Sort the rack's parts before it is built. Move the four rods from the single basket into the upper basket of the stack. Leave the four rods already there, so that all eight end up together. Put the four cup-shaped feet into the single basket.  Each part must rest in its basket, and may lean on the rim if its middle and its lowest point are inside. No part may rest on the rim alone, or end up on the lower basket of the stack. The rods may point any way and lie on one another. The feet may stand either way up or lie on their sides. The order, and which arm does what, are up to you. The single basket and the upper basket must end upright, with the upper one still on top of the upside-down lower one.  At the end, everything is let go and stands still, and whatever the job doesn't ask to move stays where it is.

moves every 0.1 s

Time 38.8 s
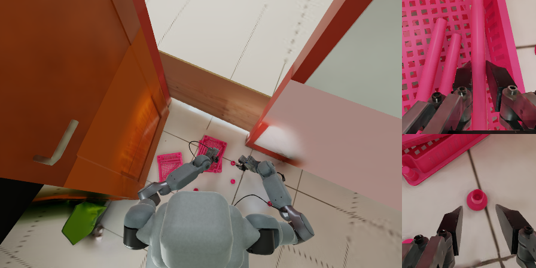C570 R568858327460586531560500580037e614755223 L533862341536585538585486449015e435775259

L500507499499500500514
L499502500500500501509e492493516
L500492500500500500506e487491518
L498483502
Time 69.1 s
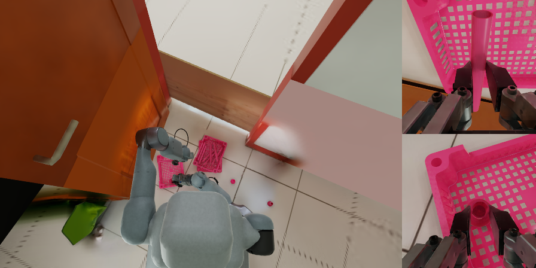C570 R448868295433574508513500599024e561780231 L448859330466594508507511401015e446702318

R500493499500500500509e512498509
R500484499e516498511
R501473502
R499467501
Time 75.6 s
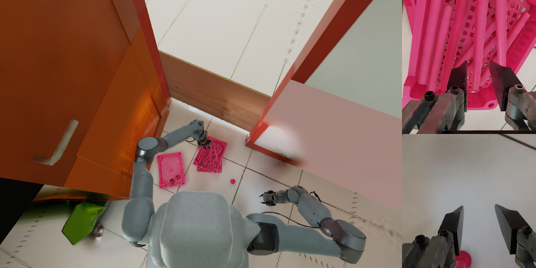C570 R604853263457590496491500600036e639708217 L515847349526595484596473499023e435730309

R540503494500499497500
R540503493500499497500
R537502494500499497500
R532502496
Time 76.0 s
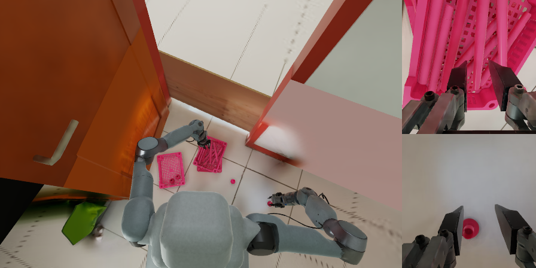C570 R618854260460592496489500599036e639708217 L515847349526595484596474499023e435730309

R521502498
R517502498500500498500
R515502498501499498500
R514502498
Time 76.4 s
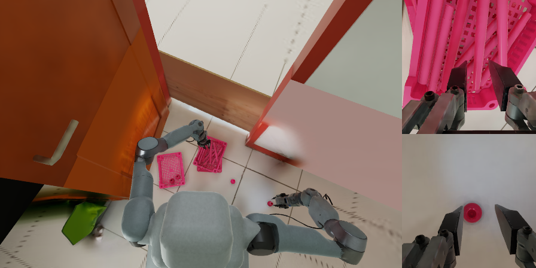C570 R624854259462592496488499599036e639708217 L515847349526595484596474499023e435730309

R513503497500500498500
R511504498
R508504498500499498500
R507503499
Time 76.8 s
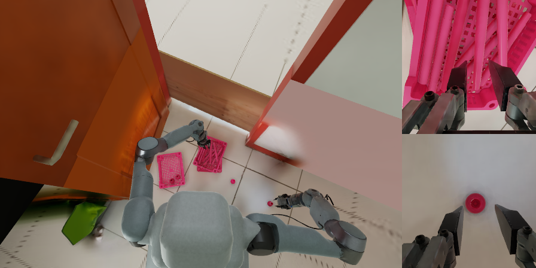C570 R628856258464593496487500599036e639708216 L515847349526595484596474499023e435730309

R506503499
R507504498500499498500
R506504498
R503502499
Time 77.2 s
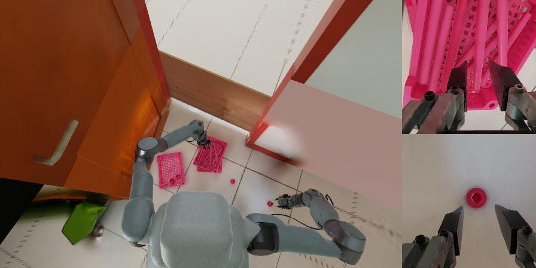C570 R629857258466594495486500599036e638709216 L515847349526595484596474499023e435730309

hold
R502500499
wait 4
L500496500503500504519
L499492500506499509519
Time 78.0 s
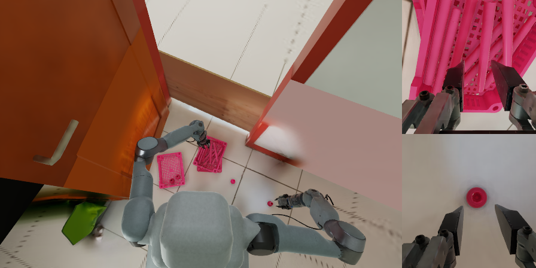C570 R629857257466594495486500599036e638709216 L513847350521597488598479499034e435730309

L504488498507499509513
L506489496508500509500e501501500
L504490496508501510500e504505498
L507489495507500509500
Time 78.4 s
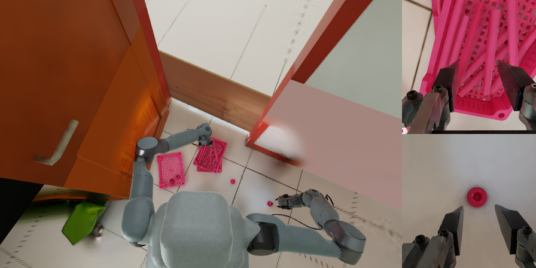C570 R630857257466594495486500599036e638709216 L512843350508600499600492499041e435729310

L507489496505500507500
L505490497504501505500
L502494499503501503500e502505498
L502498499e500507497
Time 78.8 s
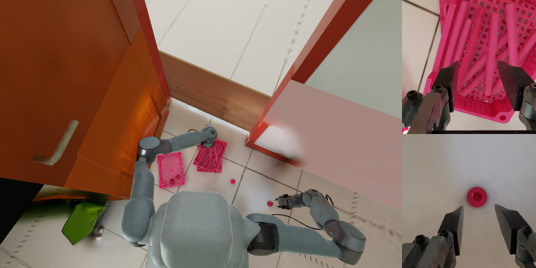C570 R630857257466594495486500599036e638709216 L513840350499600506600501499041e438729310

L504500497
hold
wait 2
L503500499e500501499
L508502496500500497500e500506497
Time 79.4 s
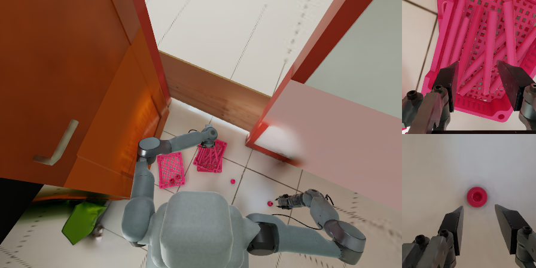C570 R630857257466594495486500599036e638709216 L514840349500600506600500499041e438731309

L517506493500500494500e499512494
L524509489500500492500e499518490
L531510487501500490500e499523487
L537509485502500487500e497528482
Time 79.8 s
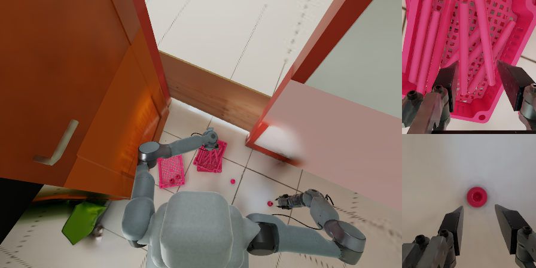C570 R630857257466594495486500599036e638709216 L525843346513599508599488498041e437739305

L540508484502499485500e496532478
L541506485502497484500e496535473
L541503487503496483500e496537468
L538501490504495482500e495538463
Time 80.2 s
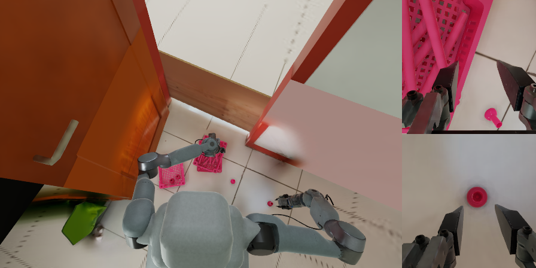C570 R630857257466594495486500599036e638709216 L541845342535593514594465500041e435753293

L531498494505493481500e494538458
L522496499506492482500e493537453
L511495504507490483500e494535448
L500494508508488484500e494532443
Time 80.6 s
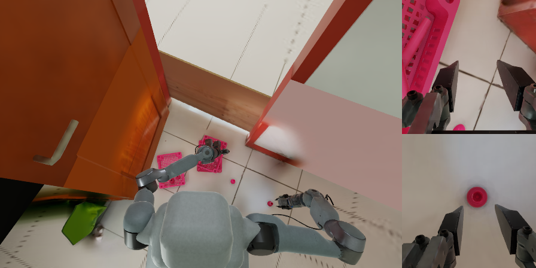C570 R630857257466594495486500599036e638709216 L548843344554579529581442505041e432767274

L484497510510487487500e493528439
L470499510511487490500e493524435
L455502508511487493500e493519432
L441505505512487496500e492513431
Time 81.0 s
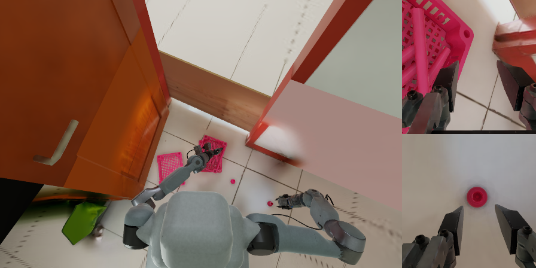C570 R630857257466594495486500599036e638709216 L534842349556564552572431507041e428776248

L429509499512487500500e492507430
L421512491511489503500e493501430
L416512483511491507500e493495431
L410513476511493511500e493489432
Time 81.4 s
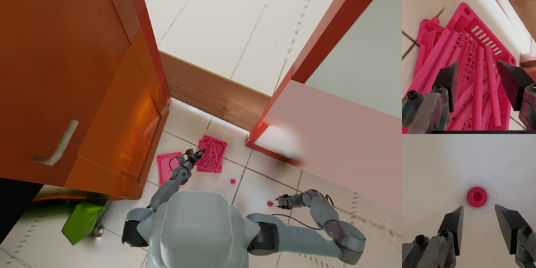C570 R630857257466594495486500599036e638709216 L501846347544556570577436504041e424776220

L411512466510495513500e493484434
L412511459508498515500e493479438
L417509453506501517500e493475442
L421507450504502518500e493472447
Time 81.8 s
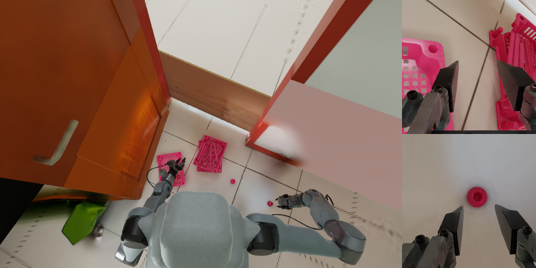C570 R630857257466594495486500599036e638709216 L465851331530555578589455497041e420767195

L429505446502505518500e494470452
L436503446501507518500e495469457
L441501447499507517500e495469462
L449500449498508516500e495470467
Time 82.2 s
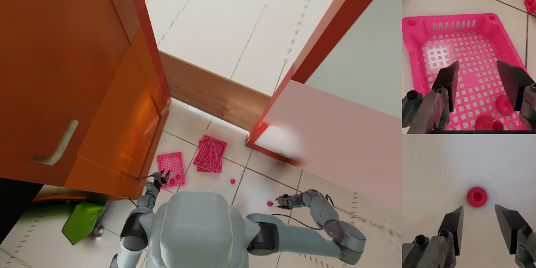C570 R630857257466594495486500599036e638709216 L439852310524561575597480486041e417755178

L455499453497509514500e496472472
L462499457496508512500e496475477
L468498464497507511500e497478481
L477497471497506509500e498482486
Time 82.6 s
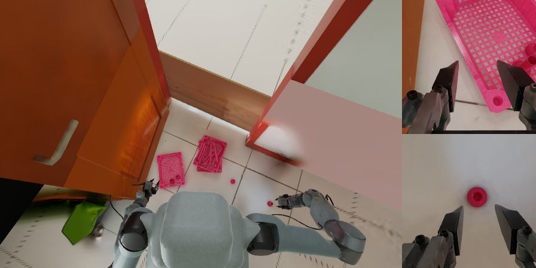C570 R630857257466594495486500599036e638709216 L424852294520568570597497475041e415746170

L483497479497504506500e498487490
L491497488499503503500e499492495
L497499496e499497498
hold
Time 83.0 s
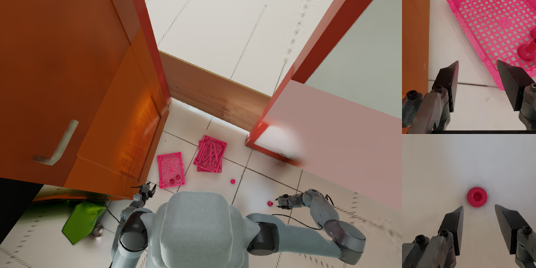C570 R630857257466594495486500599036e638710216 L420852290520570568596501472041e415743167

hold
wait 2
R498507500
R496514500
R494518499
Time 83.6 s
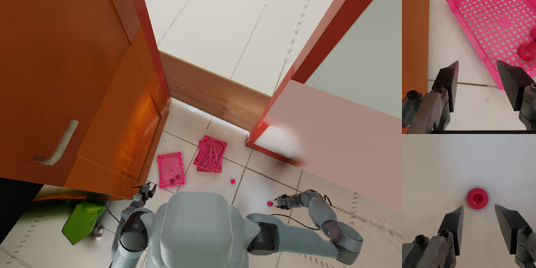C570 R629859257466594495486500599036e638712215 L420852290520570568596501471041e415743167

R496518500
R496517500
R495517500
R495515499
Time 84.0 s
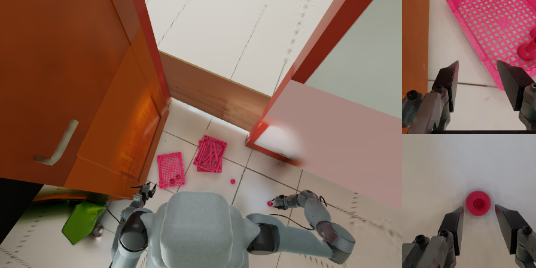C570 R627867257466594495486500599036e635721214 L420852290520570568596501471041e415743167

R495514500
R497510500
R497507500
R499504500500500501470
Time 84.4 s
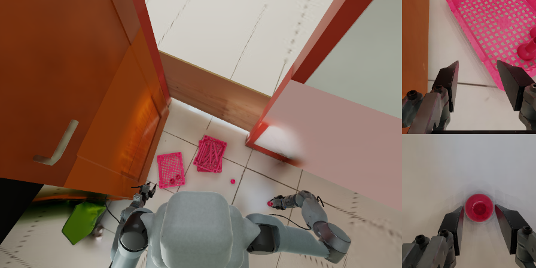C570 R626871257466594495486500599031e634725214 L420852290520570568596501471041e415743167

R498502501500500501470
R500500500500500500481
R500500500500500500489
R499491500500500500489
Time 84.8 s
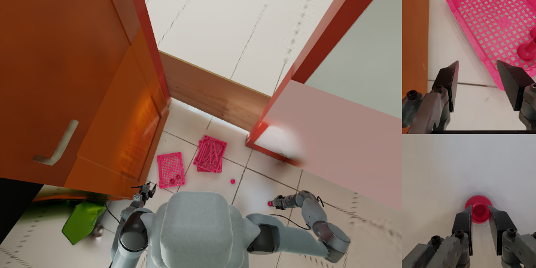C570 R626871256465594495486500599018e634724214 L420852290520570568596501471041e415743167

R499482500500500500489
R499477502
R496476502
R496476501
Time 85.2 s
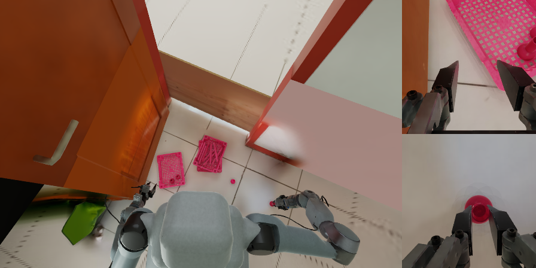C570 R627862256465594495487500599018e637715215 L420852290520570568596501471041e415743167

R496476501
R496486501
R496496501
R496500501
